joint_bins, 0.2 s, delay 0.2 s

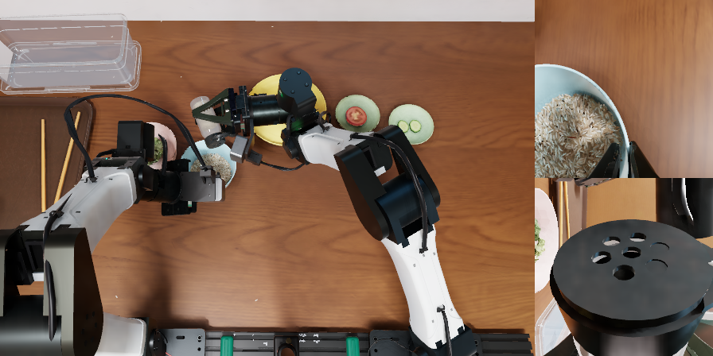R joints 32 143 89 59 -68 -91, 413 164 149, -13 99 3, -11 -4 99, 37. L joints 1 96 46 -30 35 89, 295 161 49, 19 -56 -81, -98 -3 -21, 5. Camera 61 35 790, 34 0 -94, 1 -100 0

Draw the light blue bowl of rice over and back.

128 127 127 129 128 128 0 128 128 128 128 128 128 6
